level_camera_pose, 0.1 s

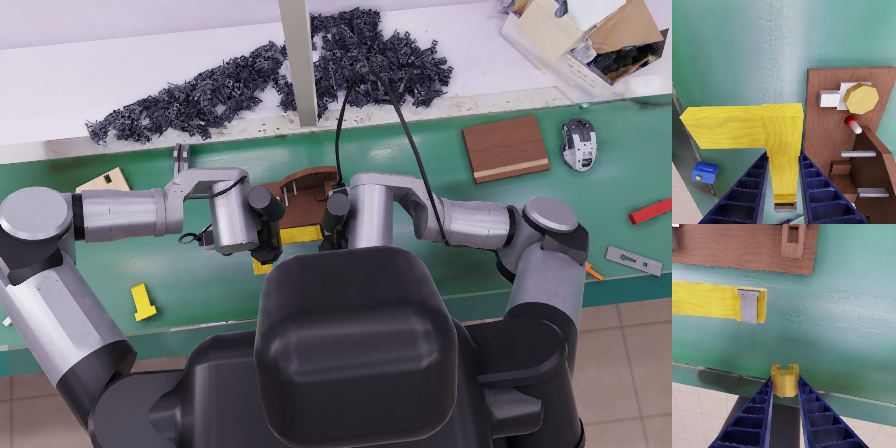R 26 1058 144, -13 99 -3, 95 13 27, 26. L -120 1069 187, 9 100 1, -15 0 99, 29. Camera 1159, 0 98 20, 100 0 0
R506764286487599497595513527026 L470767297509600501485500599029

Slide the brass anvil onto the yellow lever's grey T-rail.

R498763289483599497597517517000 L470767297509600501485500599000
